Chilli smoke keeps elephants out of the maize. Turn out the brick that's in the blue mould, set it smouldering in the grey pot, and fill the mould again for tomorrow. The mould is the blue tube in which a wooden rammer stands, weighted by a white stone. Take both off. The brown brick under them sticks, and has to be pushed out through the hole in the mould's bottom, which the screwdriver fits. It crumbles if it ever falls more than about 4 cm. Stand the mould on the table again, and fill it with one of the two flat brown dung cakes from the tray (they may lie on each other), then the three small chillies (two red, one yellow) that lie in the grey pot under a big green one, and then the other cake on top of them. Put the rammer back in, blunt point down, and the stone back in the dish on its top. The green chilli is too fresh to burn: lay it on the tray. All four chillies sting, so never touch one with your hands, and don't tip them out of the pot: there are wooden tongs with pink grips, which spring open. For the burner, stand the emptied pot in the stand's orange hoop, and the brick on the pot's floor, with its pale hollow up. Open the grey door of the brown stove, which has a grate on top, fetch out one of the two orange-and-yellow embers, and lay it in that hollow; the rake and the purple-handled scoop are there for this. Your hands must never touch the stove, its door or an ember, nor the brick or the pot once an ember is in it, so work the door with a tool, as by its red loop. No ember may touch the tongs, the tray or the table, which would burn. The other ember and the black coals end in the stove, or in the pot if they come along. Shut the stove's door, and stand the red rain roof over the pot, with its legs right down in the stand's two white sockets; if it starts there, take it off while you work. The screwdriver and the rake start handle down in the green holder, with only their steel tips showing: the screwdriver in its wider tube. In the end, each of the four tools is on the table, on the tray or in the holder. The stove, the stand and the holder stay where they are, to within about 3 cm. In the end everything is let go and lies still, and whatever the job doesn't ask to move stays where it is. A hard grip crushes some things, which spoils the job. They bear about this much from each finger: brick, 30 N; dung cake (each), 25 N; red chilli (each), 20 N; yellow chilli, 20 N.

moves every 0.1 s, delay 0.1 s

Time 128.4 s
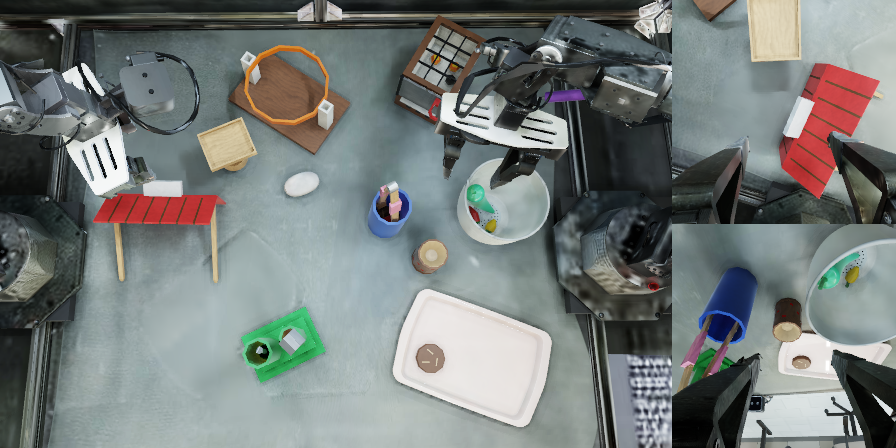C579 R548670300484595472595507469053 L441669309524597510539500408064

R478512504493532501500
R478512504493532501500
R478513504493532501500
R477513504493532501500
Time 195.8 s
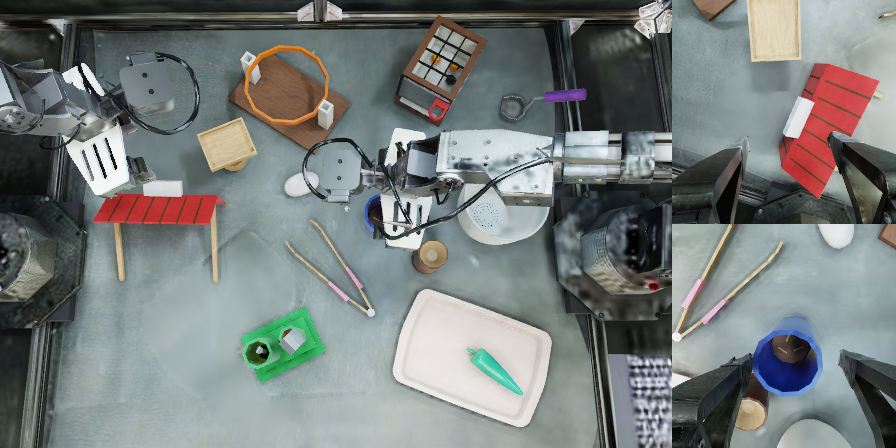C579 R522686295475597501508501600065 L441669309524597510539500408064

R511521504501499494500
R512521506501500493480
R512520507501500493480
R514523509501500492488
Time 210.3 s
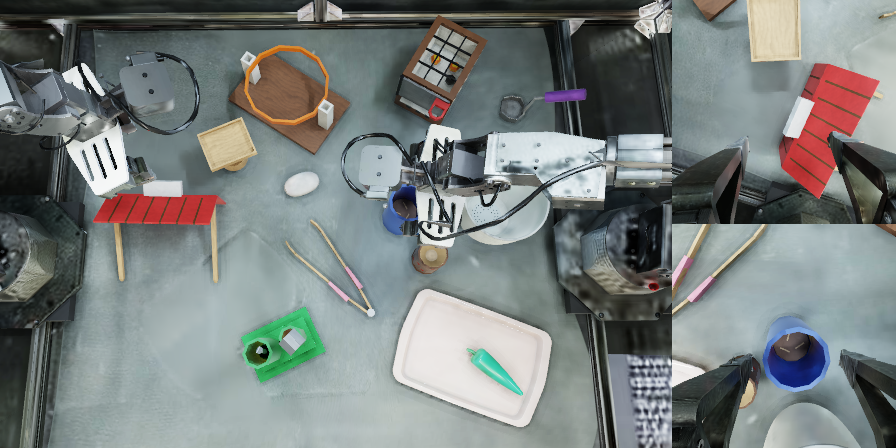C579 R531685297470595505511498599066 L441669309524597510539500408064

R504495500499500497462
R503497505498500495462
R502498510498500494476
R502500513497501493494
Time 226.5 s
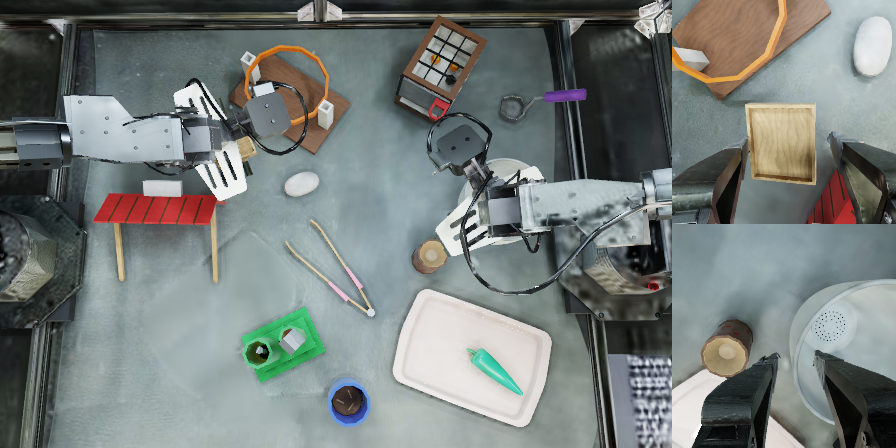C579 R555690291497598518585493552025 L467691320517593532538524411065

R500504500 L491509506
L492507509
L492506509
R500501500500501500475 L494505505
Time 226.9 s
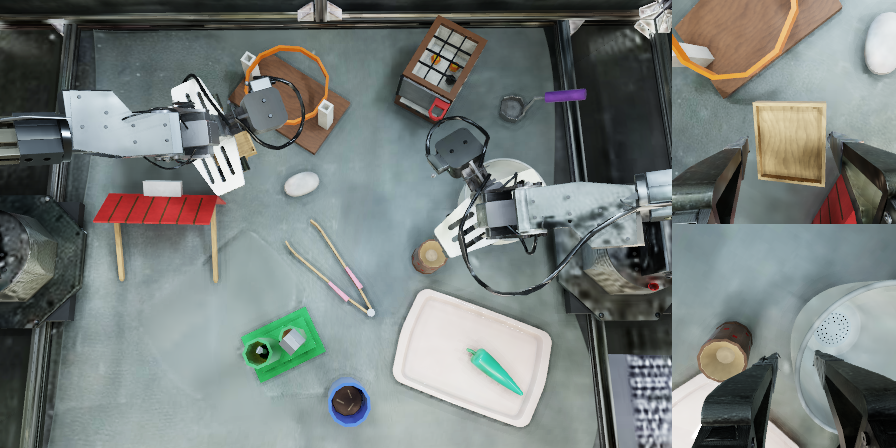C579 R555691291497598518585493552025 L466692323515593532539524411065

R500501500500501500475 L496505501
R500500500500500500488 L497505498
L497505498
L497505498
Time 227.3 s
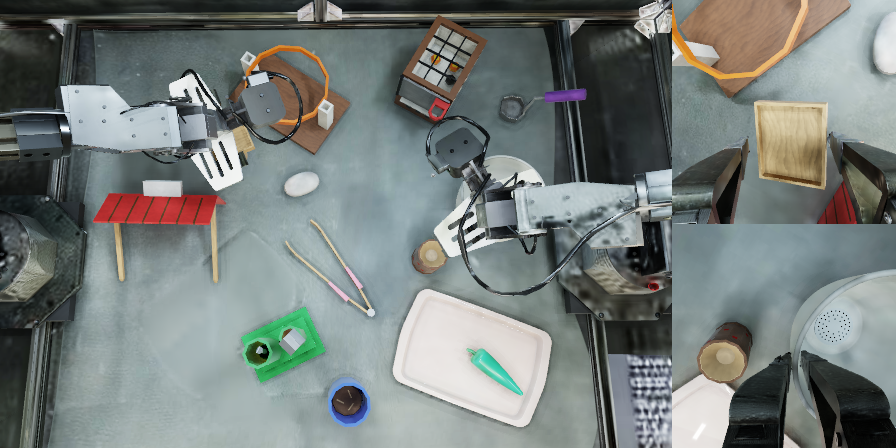C579 R555691291497598518585493552004 L465692324515593532539524411065

L497505498
L498506499
L499507500
L499508501
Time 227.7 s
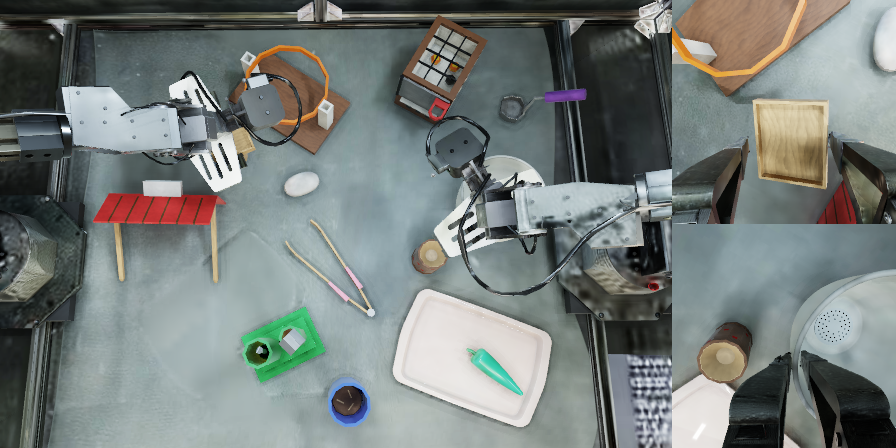C579 R555691291497598518585493552004 L465693324515594532539524411065

L498508501
L498508501
L499508502
L499506502
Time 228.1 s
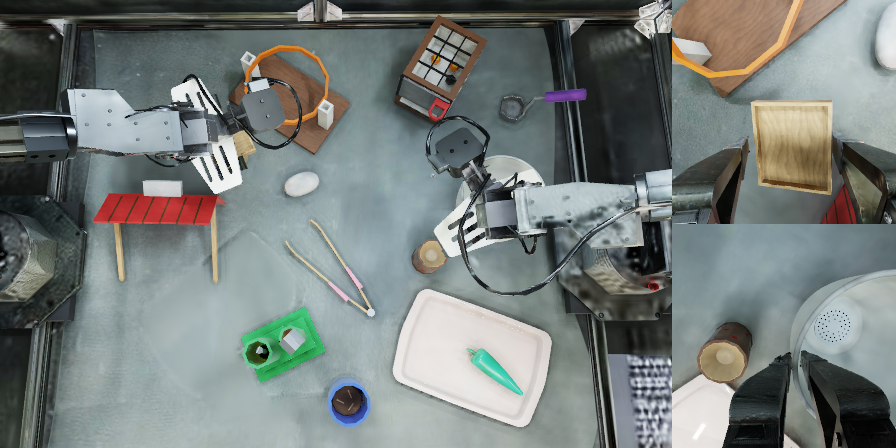C579 R555691291497598518585493552004 L465696324515594531538524411065

L499503501
L499502499495499498500
L500502498491499496500
L500502498489498495500
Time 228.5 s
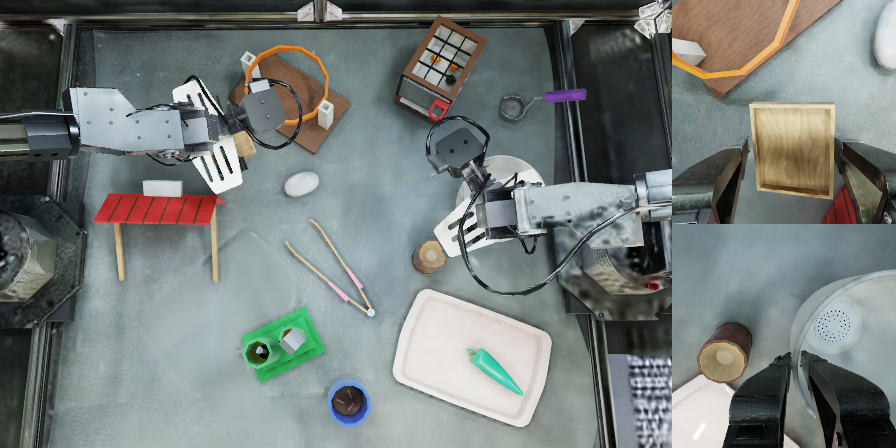C579 R555691291497598518585493552004 L465697324516595528537521410065

L500500497488498495500
L502498496488499494500
L503497497488498494500
L503496498492498495500
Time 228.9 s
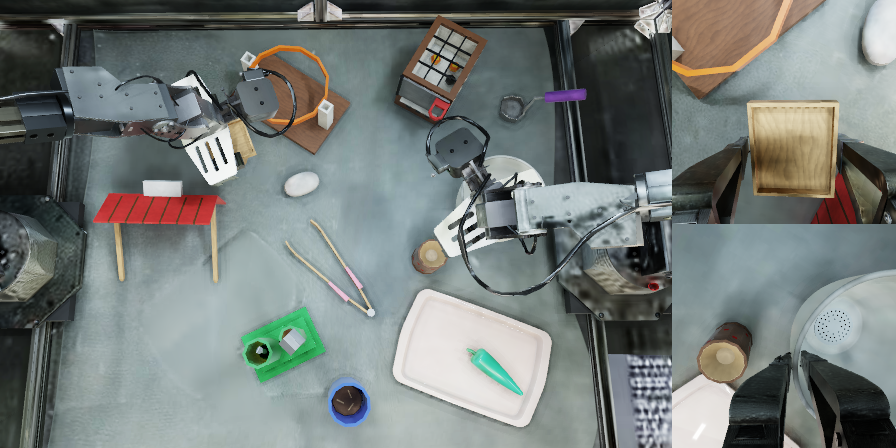C579 R555691291497598518585493552004 L464699322521597513538504408065

L504495500496498496500
L504495499499499498485
L504495500500500498485
L504495501501500498490
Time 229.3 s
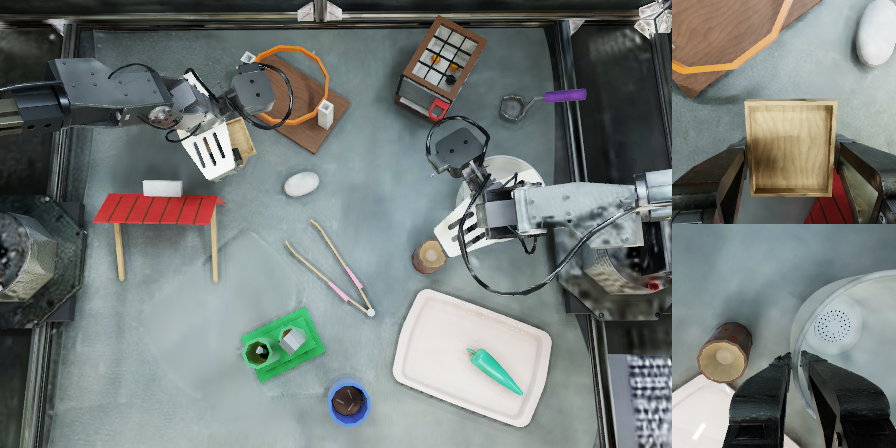C579 R555691291497598518585493552004 L464699322522597510540500408061

L503495501500500498490
L503495501501500498490
L503495501
L502497501
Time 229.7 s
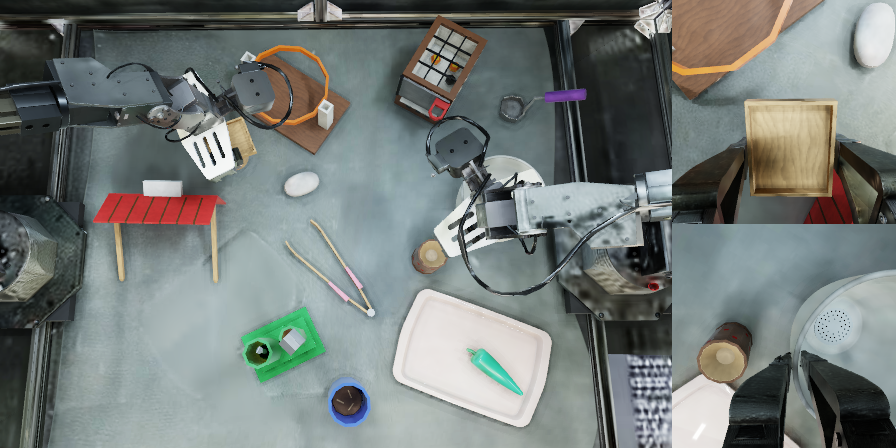C579 R555691291497598518585493552004 L465698322523597510540500408061

L502498500
L502498501
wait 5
R500492500 L500488499
R500483500 L500475499
R498472500 L500462498500501500490
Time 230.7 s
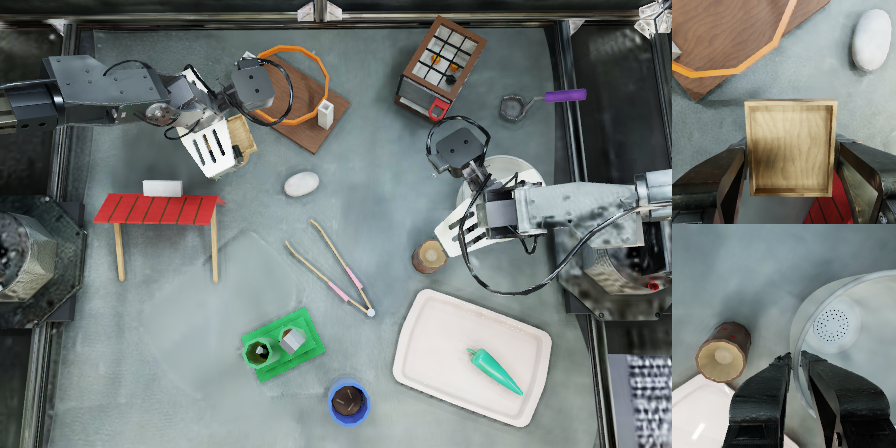C579 R556690291498598519585492552004 L465695323524597511540500408061

R494463500 L500456497
R493455501500498502497 L501449495499502501490
R492450501500497502497 L502445494499503501490
R491446503500496502497 L502444493500503501490
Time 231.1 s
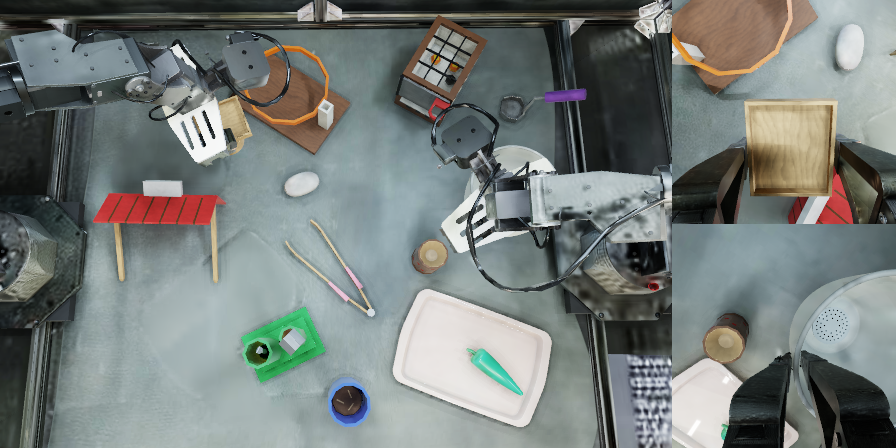C579 R556679292499598519584491553004 L465679322524597510539500408061

R490443504499495503497 L502443493500503500490
R485448509499492503497 L502443493499503500490
R479453513500490503497 L502443494499503500490
R470465519500486503497 L503446490499504501490
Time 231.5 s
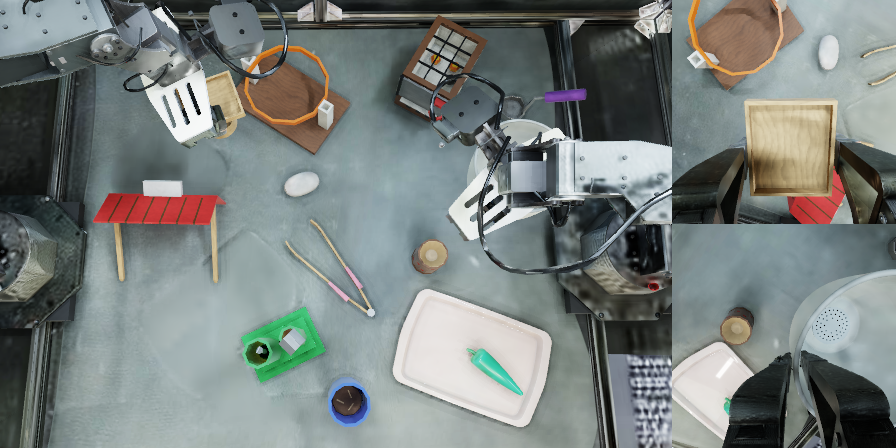C579 R553663294497598518579491561004 L466658321524596510538500407061

R463474524500483502497 L505449486500505501490
R458482528499482502497 L509456475500508501490
R455487530499482502497 L513465467500510501490
R455490531500483503497 L518477458499512501490
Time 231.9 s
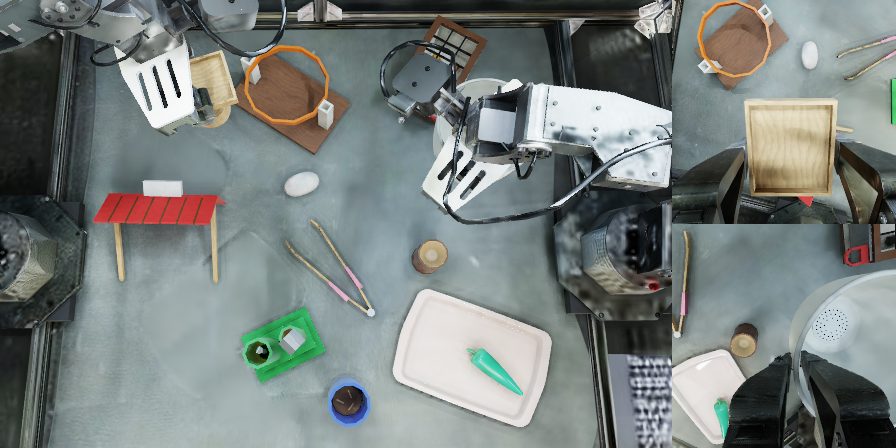C579 R541656302494598516563491577004 L468639315526596509532500405061

R454491532500483504497 L521484452499513502490
R453492531500483504497 L523490448499513502490
R453491531500484504497 L524495446500512502490
R453491531500484504497 L523500445500512502490
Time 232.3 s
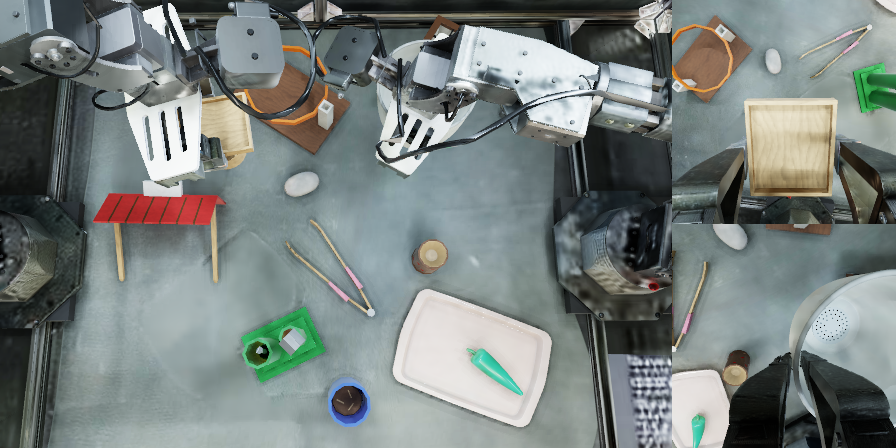C579 R525656313490599514544492589004 L475632299527596504517500402061

R454491531500483504497 L523503445500512502490
R455494531500482504497 L523505446500511502490
R455495530500481504497 L523506446500511502490
R460503526500481504497 L523505446500511502490
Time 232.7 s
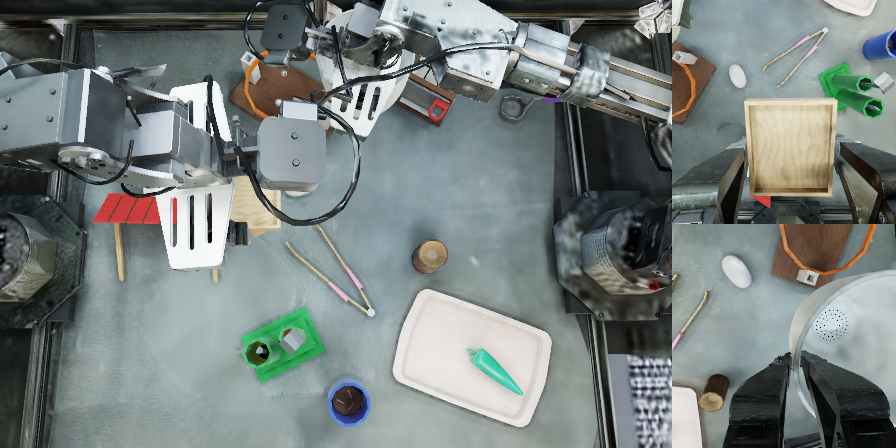C579 R508658326487599510520493598004 L484631277527596500502500400061

R464509522500482504497 L523505445500511502490
R472518517500485504497 L523507445500511502490
R477524513500488505497 L522508445501512501490
R485512507501493505497 L522513446501512501490
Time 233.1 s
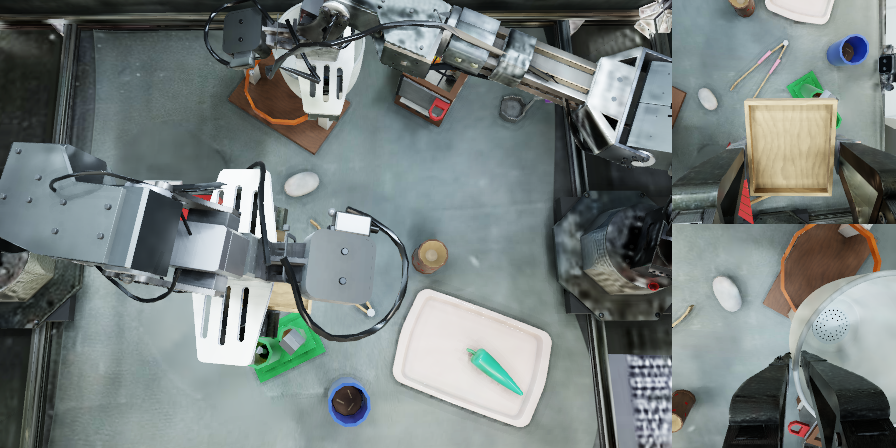C579 R499667332486599507501493600004 L491631261527596497491499400060

R492499502501497504497 L521516446501513501490
R496491498500499503497 L520524450500512501490
R497489498 L518528454500512501490
R498489498 L515537464500511501490
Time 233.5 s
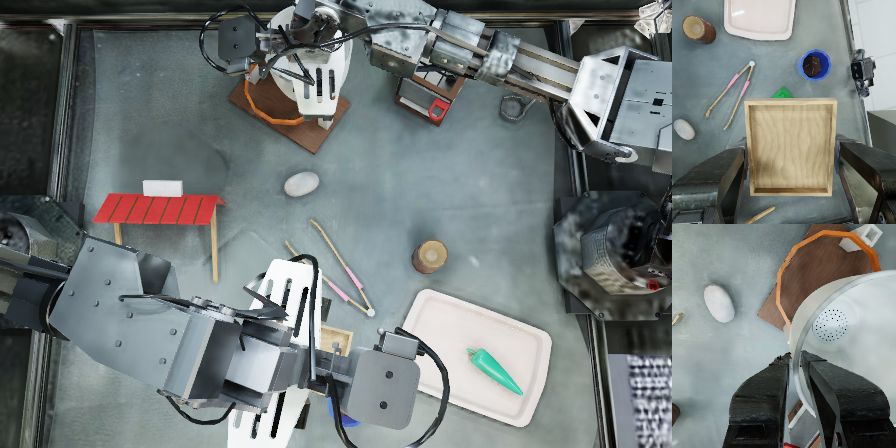C579 R497672334485599506498493600004 L500638241526596493475500403060

R498488498501499503497 L511544471501509501490
R498488498 L507554481501507501490
R498489499 L503562487501506502490
R498489498 L501564491501505502490
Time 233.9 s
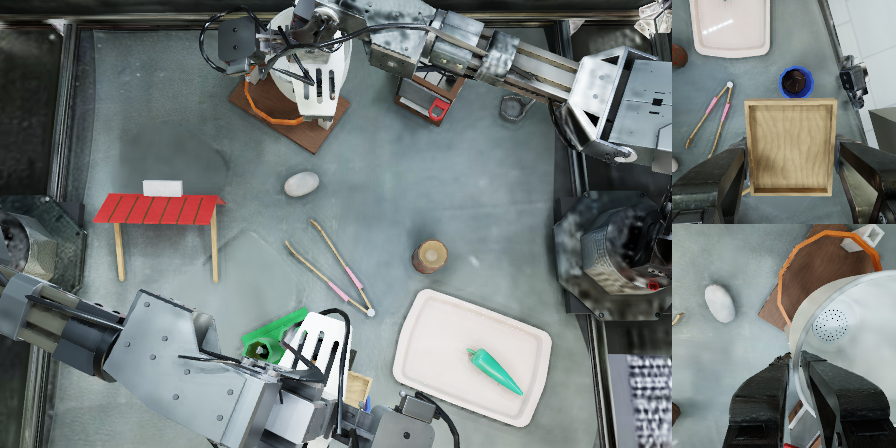C579 R497671334484599506497493600004 L504651234526596491468500405060

R499492499 L500562491500505501490
R499495500 L498541493500504501490
R499497500 L497523495501503502490
L496511498501502502490
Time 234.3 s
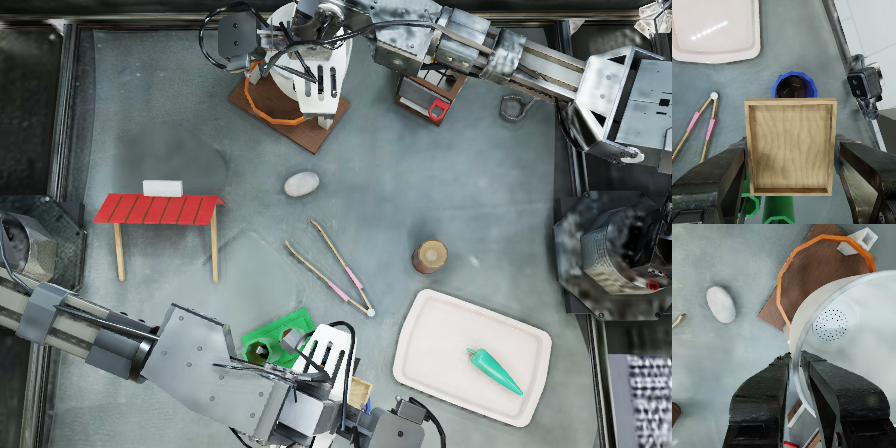C579 R497669333482598507497493600004 L505667232526596490465499406060

L496509498
L497508499
L496507499
L497506499
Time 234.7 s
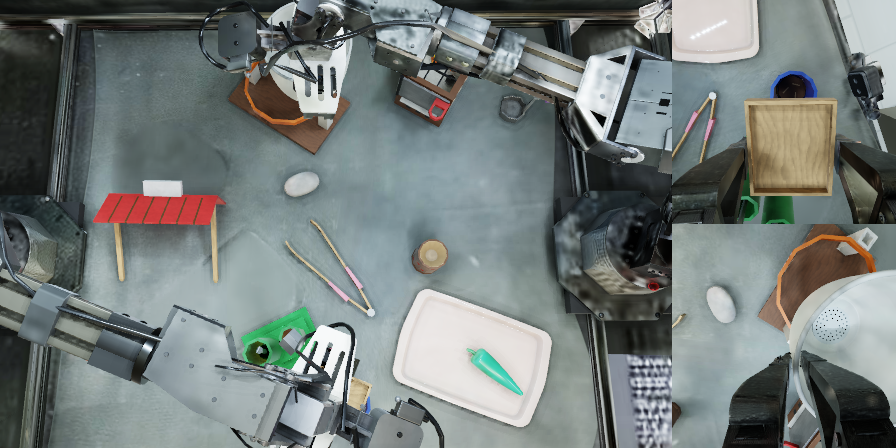C579 R497669333482598507497493600004 L504668232525596490465500406060

L498504499
L499502500
hold
hold
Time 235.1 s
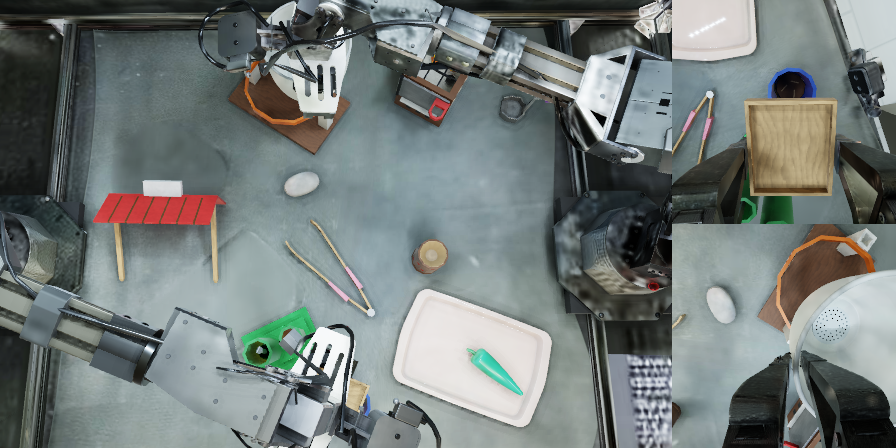C579 R497669334482598507497493600004 L504669232524597490464500407060

hold
R491501499 L506501496498500494490
R483503499499500501497 L512502492496500488490
R479511499 L513499492496500485490
R480519500 L512494492495499485490
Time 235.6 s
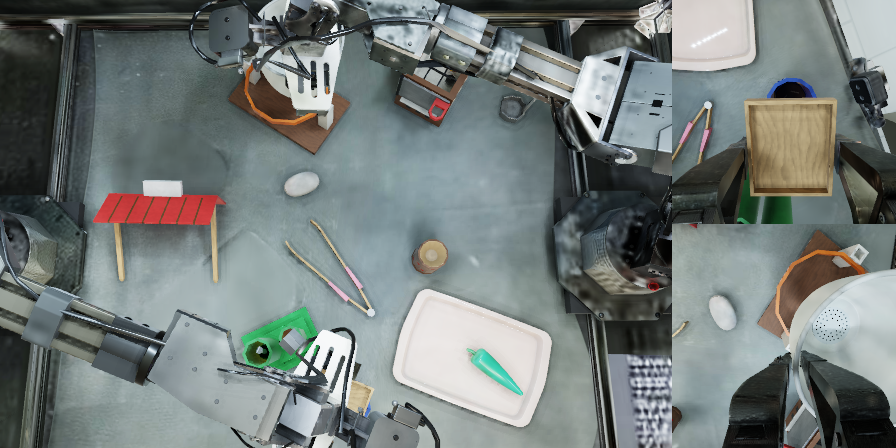C579 R493666333479598507496492600004 L506673230531595488463501407061

R485524500499501499497 L508496495496499488490
R489527500 L506495497496499490490
R494530501 L503496499497499493490
R498535500 L502497500498499495490
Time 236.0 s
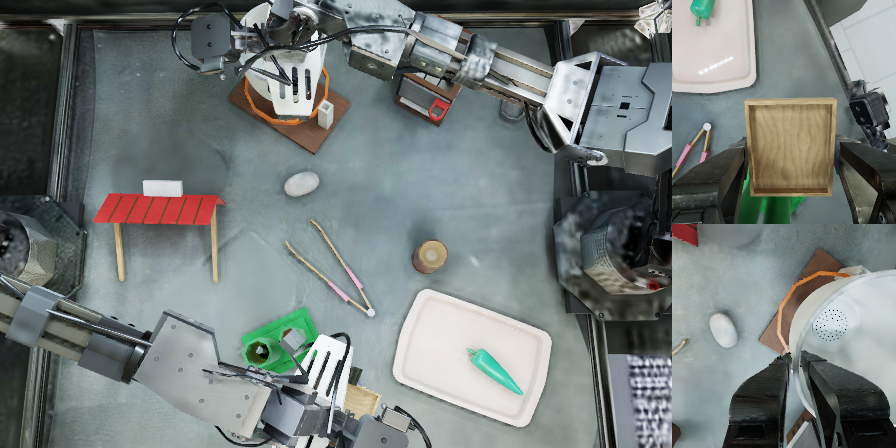C579 R487670333477597508496491600004 L509675228542590485463502407060

R501538500498501497497 L501499501499499496490
R502539499498501497497 L500500501499499497490
R503537499498501497497 L499496501499499497490
R503535499498501497497 L498493502
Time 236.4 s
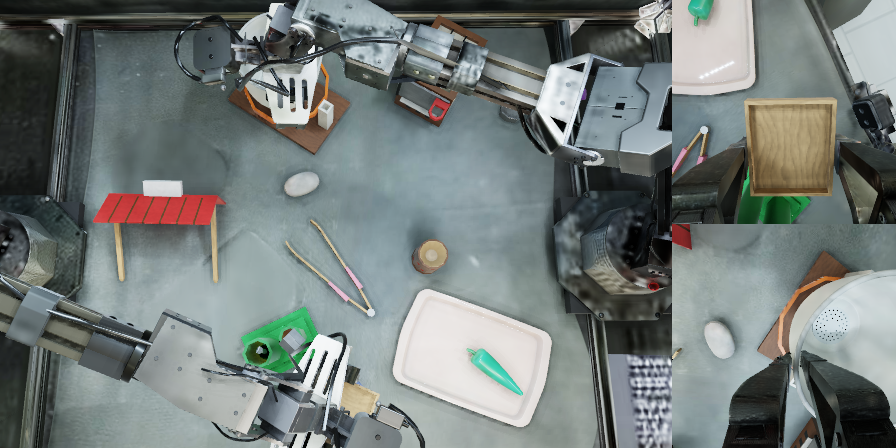C579 R486677333477597507496492600004 L509678228543589485463502407060

R504533500498501496497 L497492503
R504531500498501496497 L495493503
R504529500498501497497 L498494501501499503490
R505527500499501497497 L502494499503499507490
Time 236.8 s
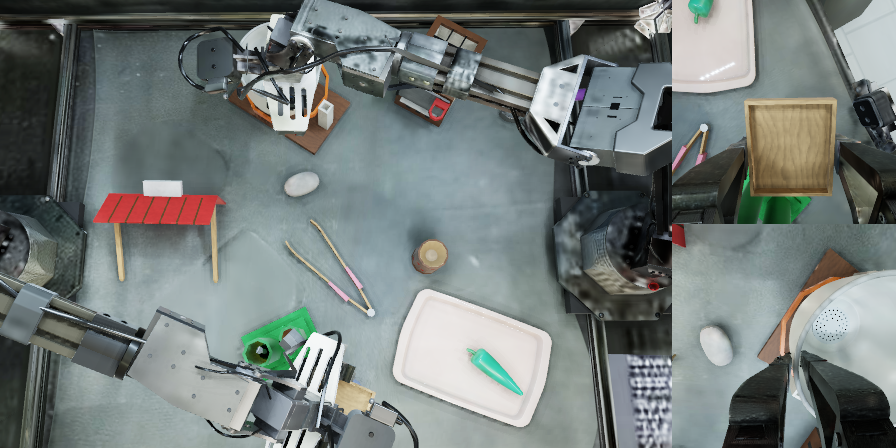C579 R486682333477597507497492600004 L507678229543589485463502407060

R505523500499501497497 L505496498504499510490
R505520500498501497497 L507498497504499511490
R504516499498501497497 L507500497504500510490
R504516500499501497497 L507500498503500508490
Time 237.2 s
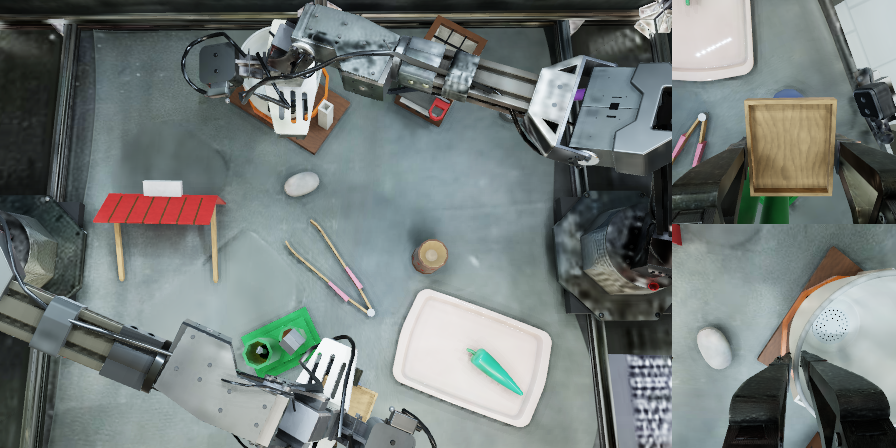C579 R486685333477597507497492600004 L508679228531594490464502407060

R504517500498501497497 L507502499502499506490
R504517499498501497497 L507503499502499505490
R504512500 L506505500501499503490
R503508501 L506506501
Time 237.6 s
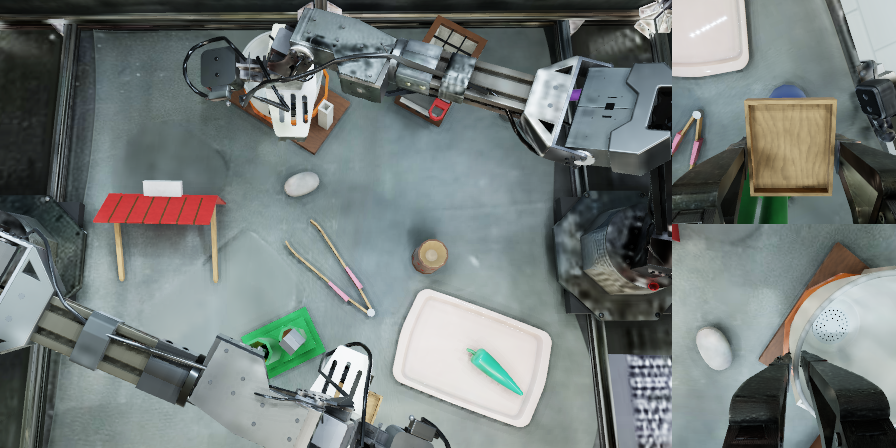C579 R487687333478597506497493600004 L509682228523597493463502407060

R502503501 L505507501
R501502501 L505506500
L504504501
L502502502
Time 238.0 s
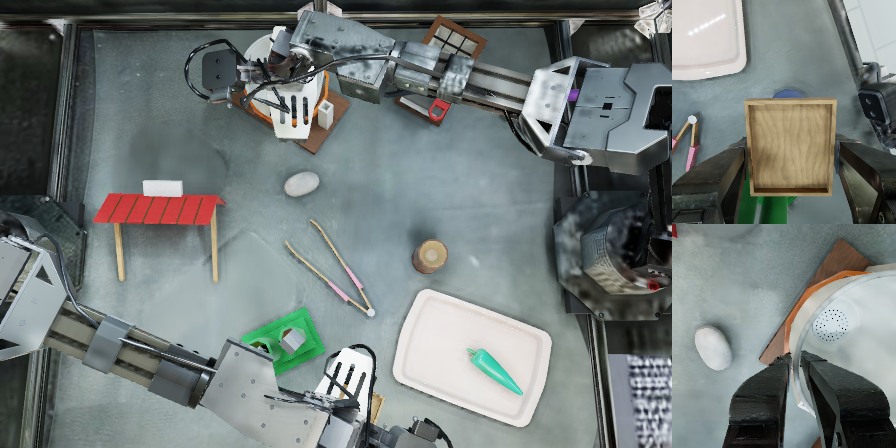C579 R487688333479598506497493600004 L510685227522597493463502407060

L502499502
L502498502
L501499502
L501499503
L502498502
L501498502
L501498502
L501498502
L501499502
L501498502
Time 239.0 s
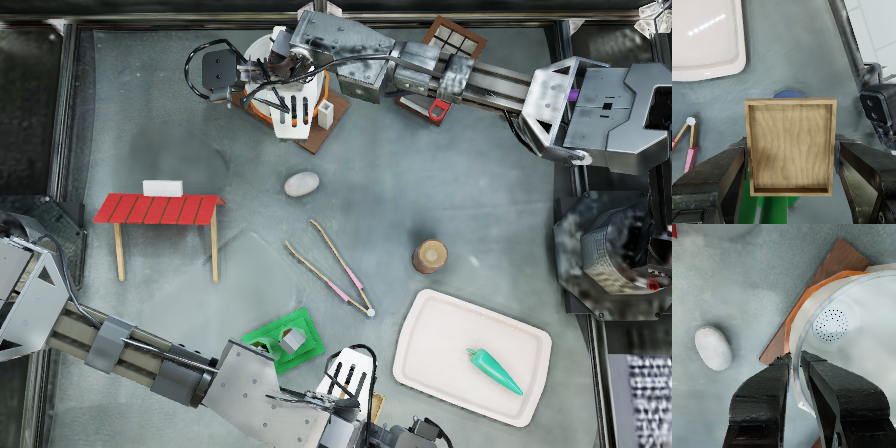C579 R487688333479598506497493600004 L510685227522597493463502407060

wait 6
R500500499500500499519
R501500500500500499519
R499499501501500500513
R498494502
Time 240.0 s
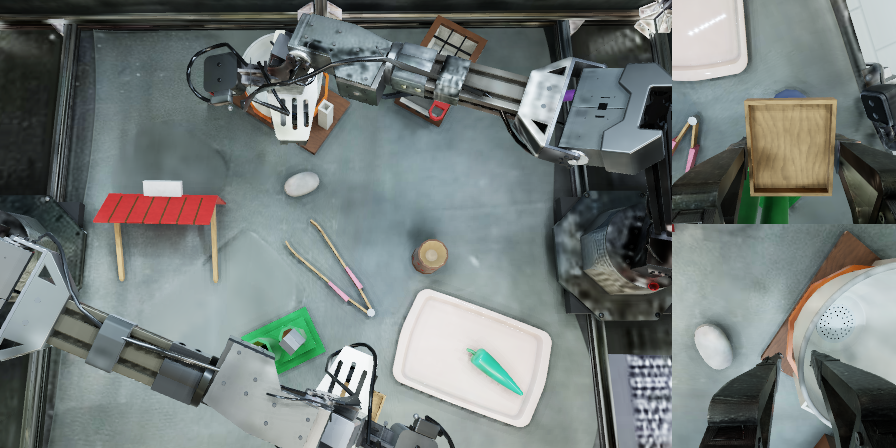C579 R488690333481598505497494600020 L510685227522597493464502407060

R498494501
R498494501
R498494500
R499495501 L500499500500500500514
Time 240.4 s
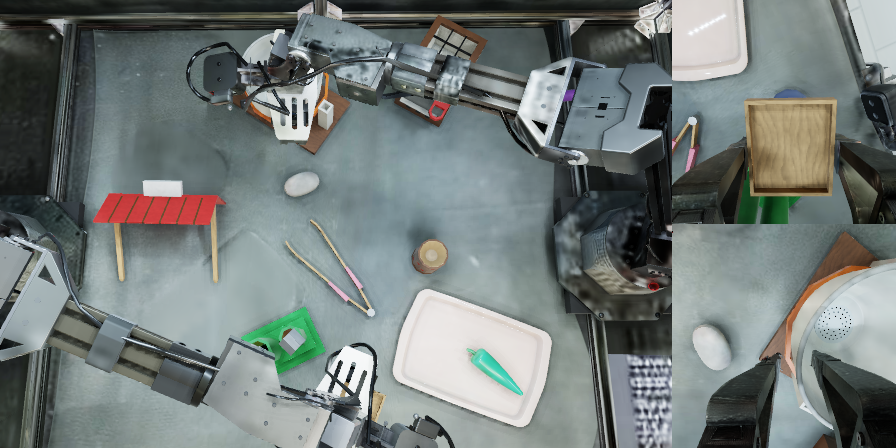C579 R488690333481598506497494600021 L510685227522597493464502407060

R498494500 L500499499500500500505
R498495500
R499495500
R498495500
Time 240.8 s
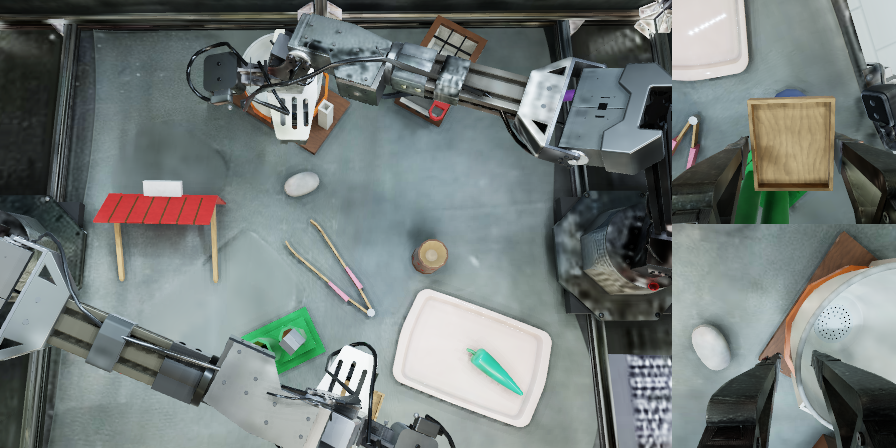C579 R488690333481598506498493600021 L510685228522597493464502407064

R499496500
R499489500
R499481500
R502473497500498500500 L500494499
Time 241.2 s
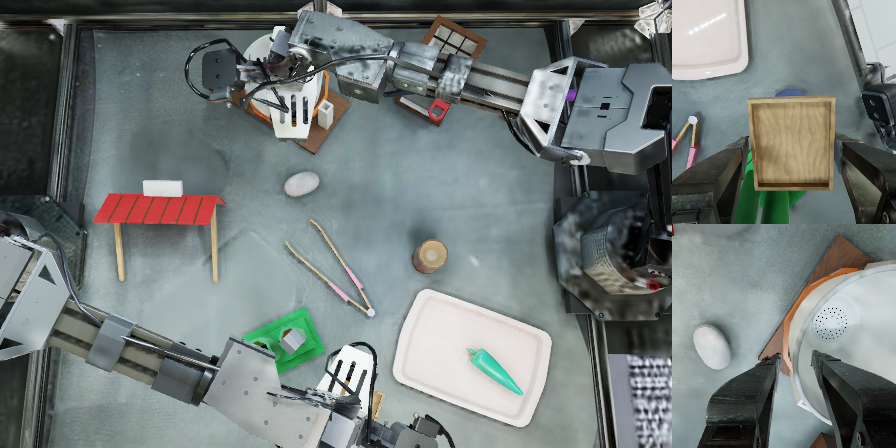C579 R487687333480598506498493600021 L510685228522597493464502407064

R505469494500497499500 L501488499
R514468486499494498540 L501481499
R521471478499492497540 L501477499
R532480466499489496527 L500467501
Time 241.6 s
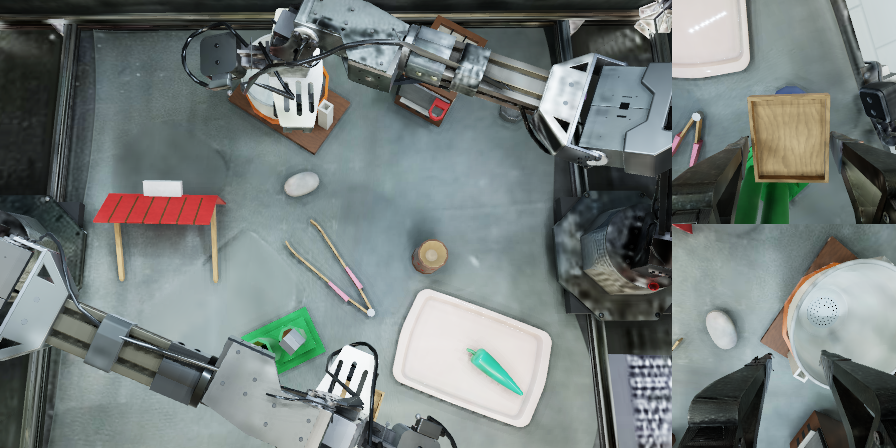C579 R491674331480598506494493600054 L510681228521598494464502407064

R540491456499488495508 L500460503500498499500
R546500450498487494500 L497455513499495499492
R548505448498487494500 L496454522499492499492
R550508449498488494500 L493461539499488499493
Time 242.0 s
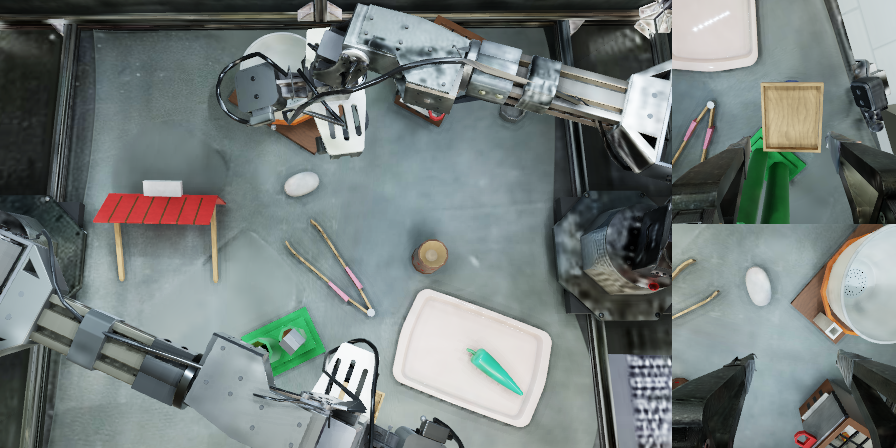C579 R504669318483598504481493598061 L509669230522597494466502406059

R551510448499488493500 L490469549499486499500
R551512449499488493500 L487481559500485499500
R552513450499488493500 L484492565500484500500
R551517452498487493500 L483499565500485500500
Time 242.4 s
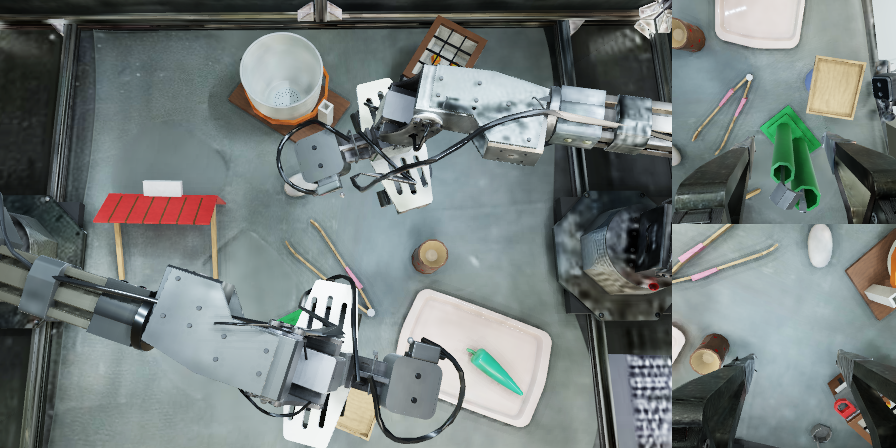C579 R521668301486599501468495595061 L505658247525597497482502402054

R550520454499487492500 L483503566500486501500
R543531460499488492500 L483505565500486501500
R537541466499489492500 L483507564499487501500
R528556476499492492500 L483508564499487501500
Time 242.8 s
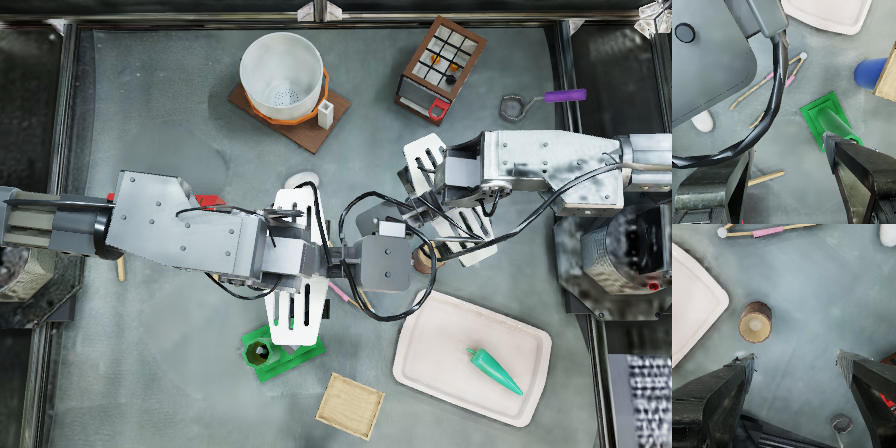C579 R536672287490599499455496589061 L500656270526597501500501400054

R522566482499493493500 L483509564499487501500
R515551490499496494500 L483514561499486501500
R511532494500497494500 L484517559499486501500
R509520497500498494500 L486530549499488501500
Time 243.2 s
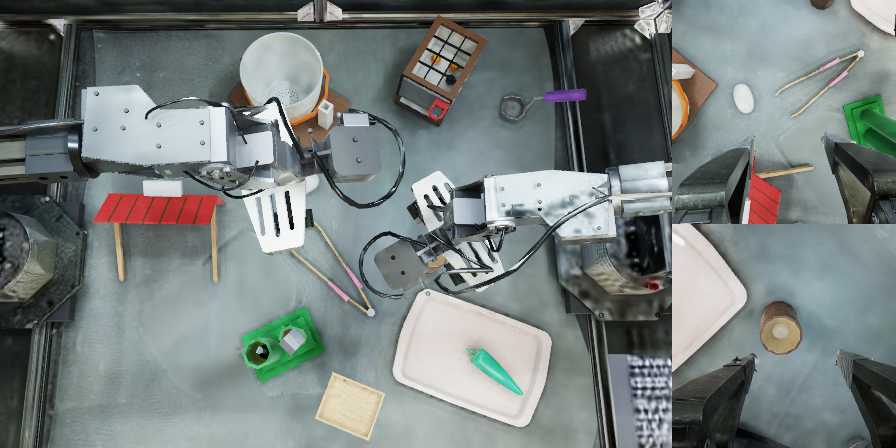C579 R541685282491600498450497586061 L494657293526596505518500402054

R509517497500499493500 L488539541499489501500
R509516498500499493500 L492554526499493502500
R509516498500499493500 L495564515499495502500
R507512498500499495500 L496573508499497502500
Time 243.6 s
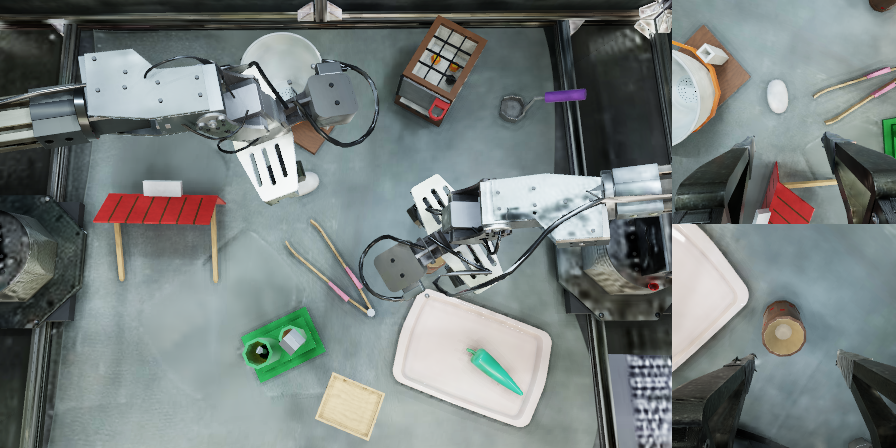C579 R542688281494600498449498586061 L490671307527596508531500405054

R505507499500499497500 L496579505499497503500
R502503500 L495581505499496503500
R501502500 L494582505499496503500
L494558504499498504500
